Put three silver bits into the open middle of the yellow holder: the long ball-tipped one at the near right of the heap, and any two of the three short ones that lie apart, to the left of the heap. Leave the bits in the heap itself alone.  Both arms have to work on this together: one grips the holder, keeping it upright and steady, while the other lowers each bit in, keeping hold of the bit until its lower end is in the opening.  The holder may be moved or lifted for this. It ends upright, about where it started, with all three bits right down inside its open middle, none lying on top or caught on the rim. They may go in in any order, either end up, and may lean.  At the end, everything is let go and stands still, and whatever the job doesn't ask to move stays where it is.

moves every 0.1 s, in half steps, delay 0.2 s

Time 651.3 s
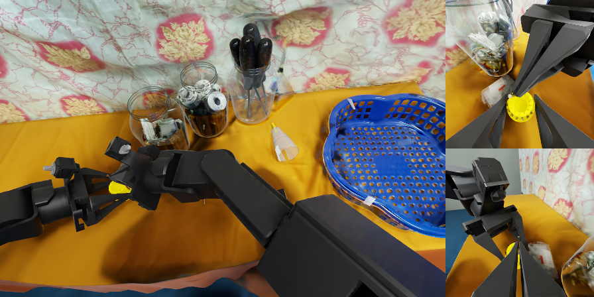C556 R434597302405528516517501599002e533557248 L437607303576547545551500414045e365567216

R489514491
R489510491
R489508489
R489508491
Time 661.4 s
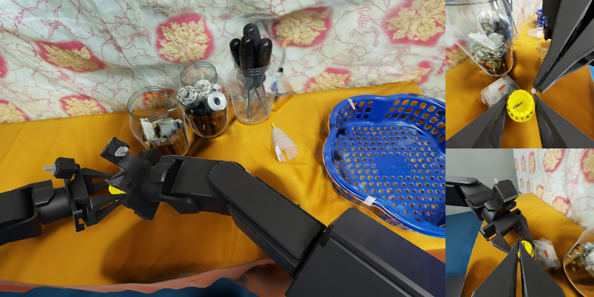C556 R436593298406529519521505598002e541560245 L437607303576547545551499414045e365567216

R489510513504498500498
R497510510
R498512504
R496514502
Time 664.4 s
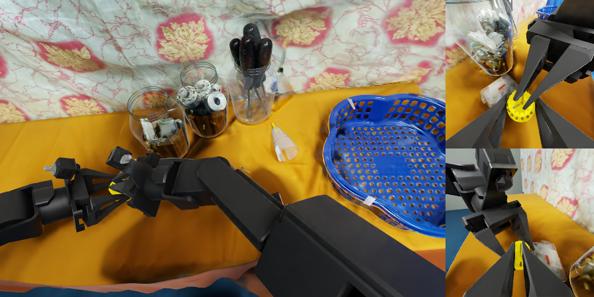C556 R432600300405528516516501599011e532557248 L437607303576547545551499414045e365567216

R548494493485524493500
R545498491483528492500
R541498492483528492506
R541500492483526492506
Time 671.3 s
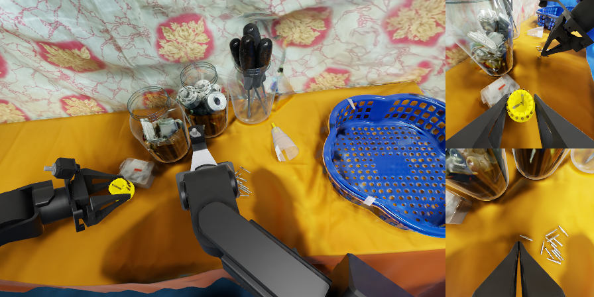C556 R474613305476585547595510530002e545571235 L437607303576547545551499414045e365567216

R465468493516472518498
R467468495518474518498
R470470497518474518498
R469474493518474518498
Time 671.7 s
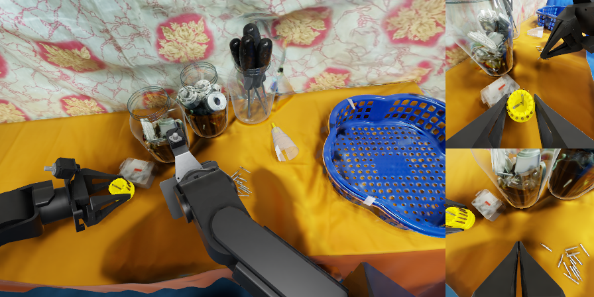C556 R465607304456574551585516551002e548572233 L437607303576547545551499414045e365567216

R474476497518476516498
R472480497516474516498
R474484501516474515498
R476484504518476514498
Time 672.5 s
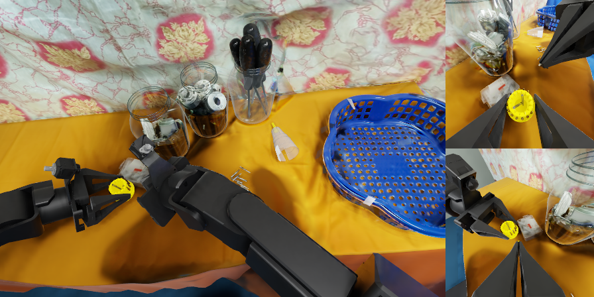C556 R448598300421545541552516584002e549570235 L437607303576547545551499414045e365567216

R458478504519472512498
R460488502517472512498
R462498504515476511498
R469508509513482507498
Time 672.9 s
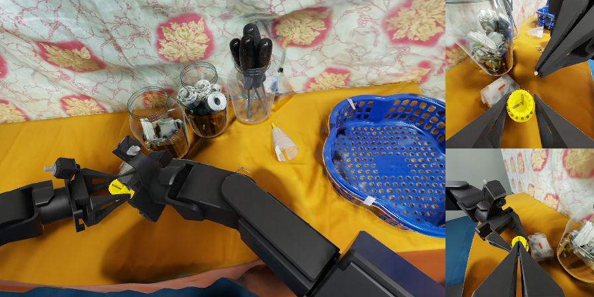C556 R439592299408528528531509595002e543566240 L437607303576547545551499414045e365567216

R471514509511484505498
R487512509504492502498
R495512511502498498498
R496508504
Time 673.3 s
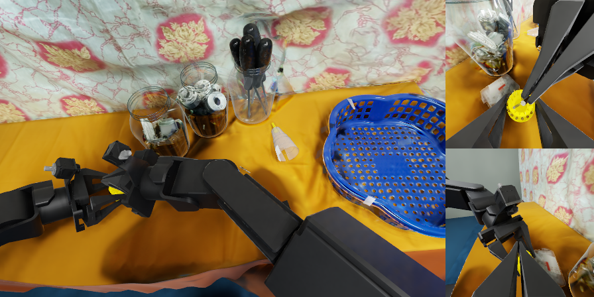C556 R432593299403519517517502598002e535561246 L437607303576547545551499414045e365567216

R494514503
R492510499
R498512500
R500508500
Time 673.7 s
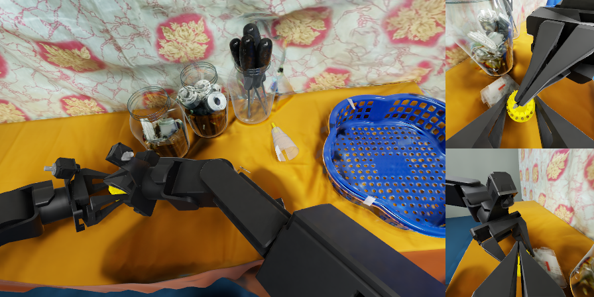C556 R432596300403519517517502598002e532560247 L437607303576547545551499414045e365567216

R500508502
R498508500
R496512502
R498506502
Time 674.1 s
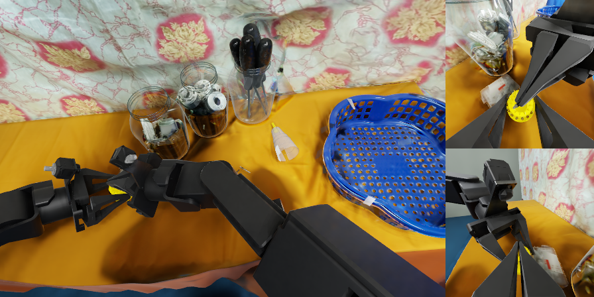C556 R432598300403519517517502598002e531560247 L437607303576547545551499414045e365567216

hold
hold
hold
hold
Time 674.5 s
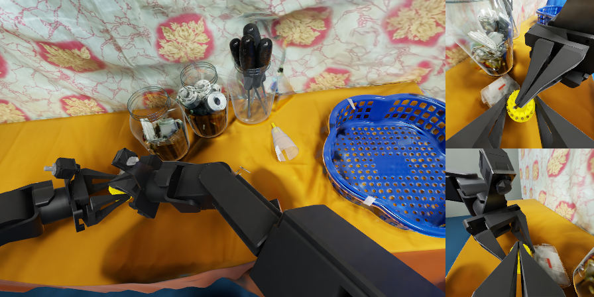C556 R432600301403519517517502598002e530559247 L437607303576547545552499414045e365567216

hold
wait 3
R498498500502498500514
R498498500502498500509
R500500502500500500506
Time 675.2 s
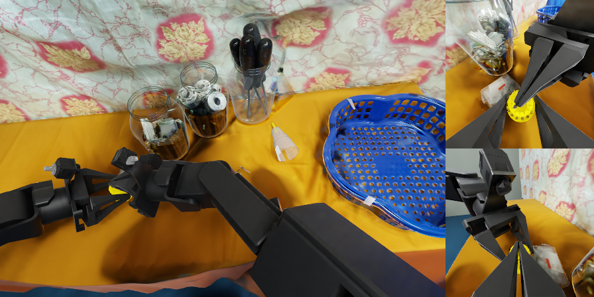C556 R432600301403519516517501599003e530559247 L437607303576547545552499414045e365567216

hold
hold
hold
R510496497
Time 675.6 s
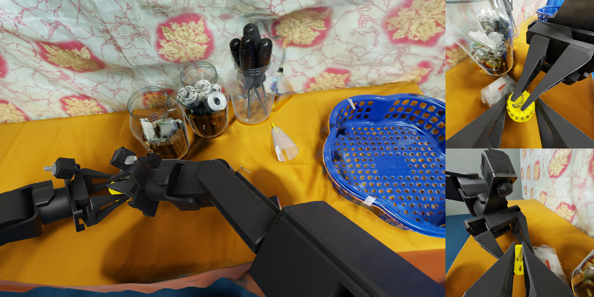C556 R432599301403519516516500599011e530558248 L437607303576547545552499414045e365567216

R521488494
R547478491500504500500
R571476489500506500500
R563478488500506504500
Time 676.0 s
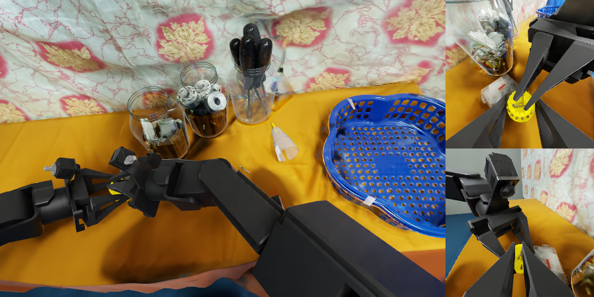C556 R433598300403521515515500599011e533559247 L437607303576547545552499414045e365567216

R559480486500506502505 L506500503500496500490
R560476482498506502505 L511500505500492502490
R572476481500508502500 L518498502500494500490
R581484484500510498505 L538496502500490496490
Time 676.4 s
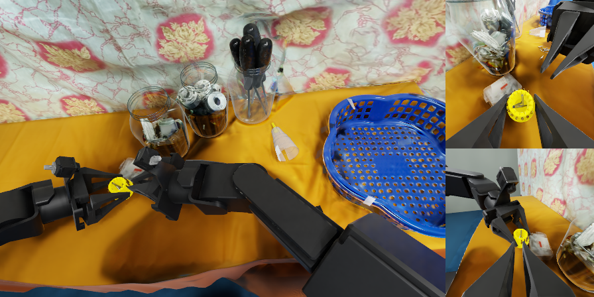C556 R445596298405523518519501598013e547561242 L436607304574548548554500416045e365568216

R576482480500508498500 L547504505500480498490
R570478479500508500500 L556504498500482496490
R572478481500508500500e565512451 L560502498500482496490
R576480480500508500500e565510447 L555500504500478498490
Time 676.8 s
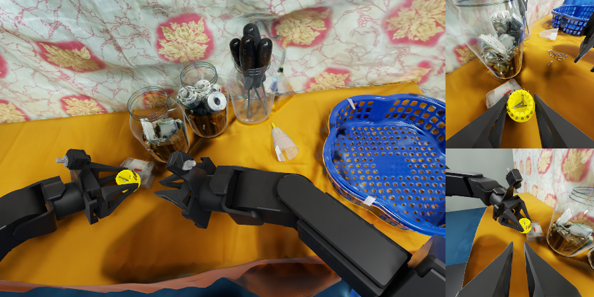C556 R460595295407527524525501597018e561563236 L441607307567548556564500423045e369572215

R575482484500510500500 L557498504502478496490
R577482482500510498507 L559500502502478496490
R577478482502510498507 L557502502500478496490
R577480482502508498500 L555502503500480496490
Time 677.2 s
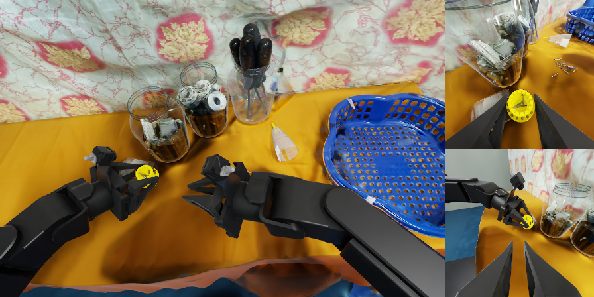C556 R474593291409530529530501595020e573564227 L449608311556548568577501436045e379580214

R575482482500508498500 L559504506500478496490
R577482484500510498500 L561506508498474498490
R567484483500510498500 L561508504498480496490
R549488487500506498505 L564512514498482496490
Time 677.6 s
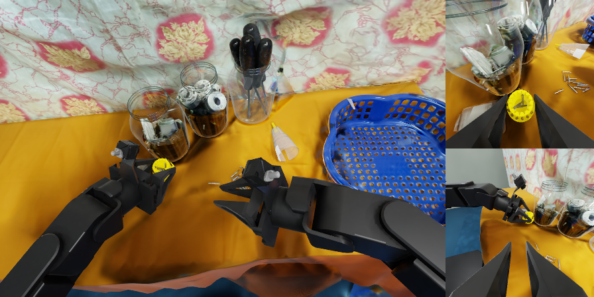C556 R488591289412533534536501593024e583561220 L457607315541547578588501453045e392587215

R533486489502504500505 L555520531498474500490
R523486494e514502476 L555518531498480498490
R518492494e508506481 L557514528498486498490
R510494499 L535518529498486502490
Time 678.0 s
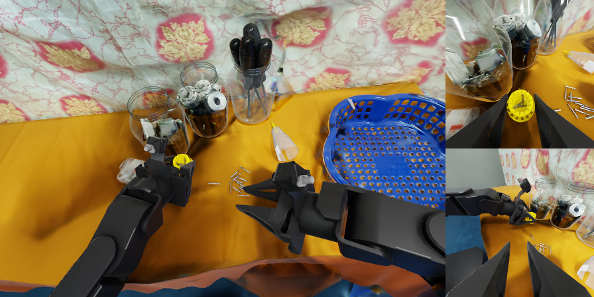C556 R496590287414534537540500592028e589559215 L468609318528547584595500469045e407592217

R508494499 L527520527498488502490
R508494501 L528516521498492502490
R508494501 L521512512
R508494501 L513510509500498502490
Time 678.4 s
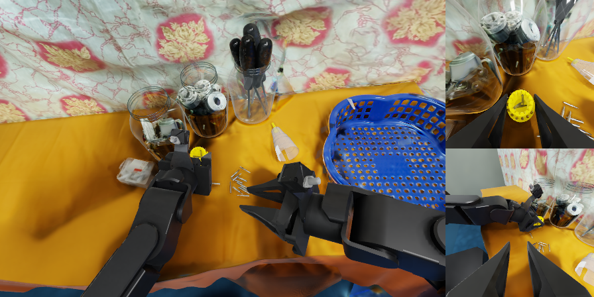C556 R497589286414534537540501592028e589559213 L475612324520547586598499478045e418591221

R506496499 L507512509
R504498498 L511514509498498500490
L511512509
L511506509
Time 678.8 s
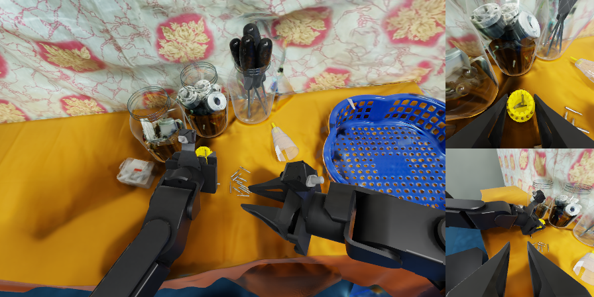C556 R498589287414534538541500591028e590559213 L476615325518548586598500480045e422591223

L507510507
L507510507
L506506503
L506506501e499494510
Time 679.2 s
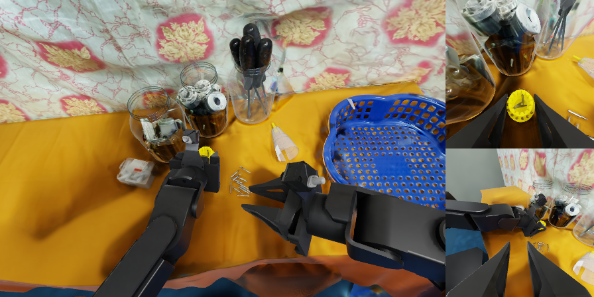C556 R498589286414534538541500591028e590559213 L477616327517547586598501480045e423590224

L504504500e497496508
L504504500
L498504500
L498504500
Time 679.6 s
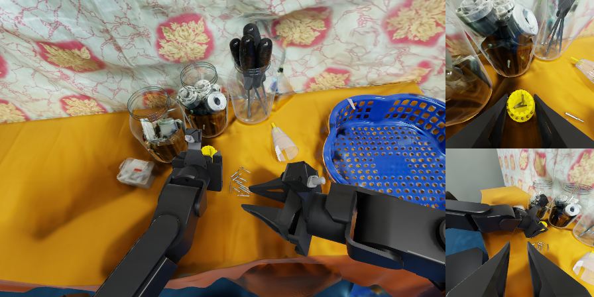C556 R498589286414533538541500591028e590559213 L478616327518547586598499480045e424590225

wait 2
L498504500
L498508500
L498508500500498500518
L498508498498498500518
L500506498498500500513
hold
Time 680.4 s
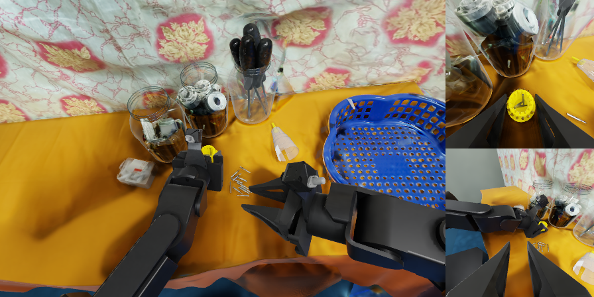C556 R498589286414534538541500591028e590559213 L478617327517547587598500480054e424590225

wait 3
L501494492
L498488484
L495476466
L491466451
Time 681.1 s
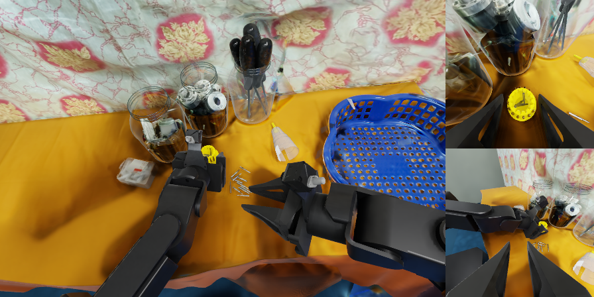C556 R498589286414534538541500591028e590559213 L478617327517548586598500481061e423590225

L491462435
L491452431
L496454444
L498464458
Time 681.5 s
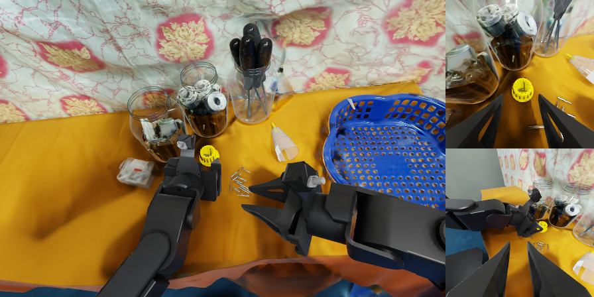C556 R498589286414534538541500591028e590559213 L476611318516550585598500481061e420592220

L498482476
L499494486
L497504490
L497504490
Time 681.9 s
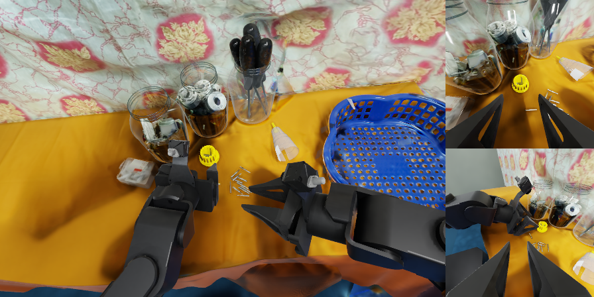C556 R498589286414534538541500591028e590559213 L476605313518548586598499480061e417594215

L497504490e492500499
L497504490e492500499
L497504494
hold
hold
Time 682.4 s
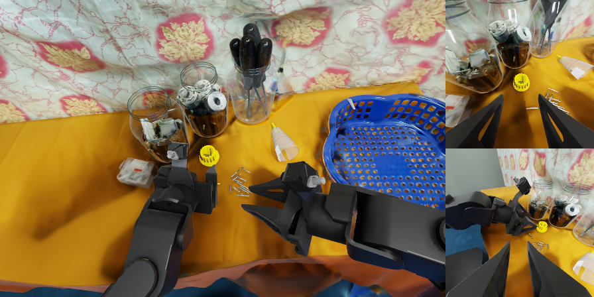C556 R498589286414534538541500591028e590559213 L475606312517548586598500480061e416594215

hold
hold
hold
hold
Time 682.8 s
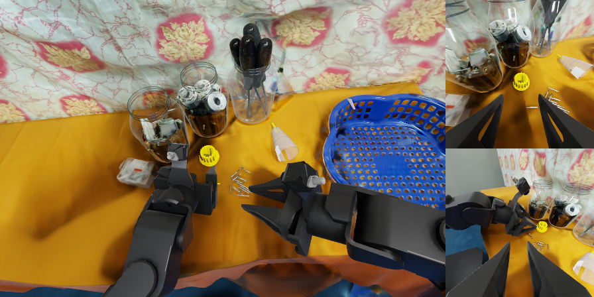C556 R498589286414534538541500591028e590559213 L475606311517548586598500480061e416594215

hold
hold
hold
hold
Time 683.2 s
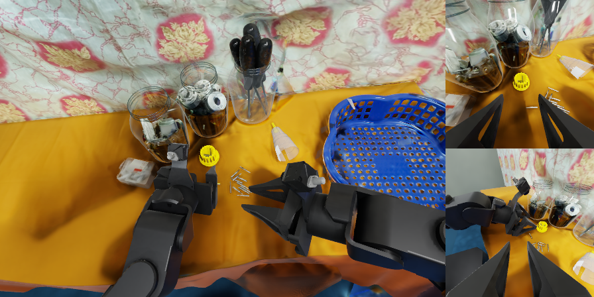C556 R498589286414534538541500591028e590559213 L475606311517548586598500480061e416594215

hold
hold
hold
hold
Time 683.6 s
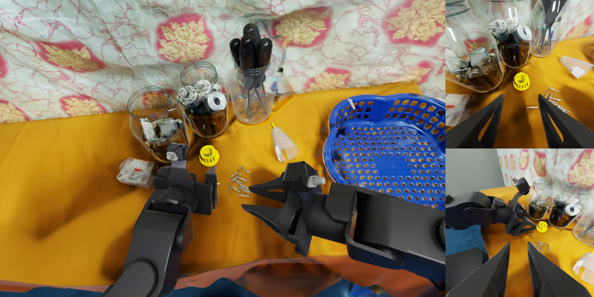C556 R498589286414534538541500591028e590559213 L475606311517548586598500481061e416594215

done
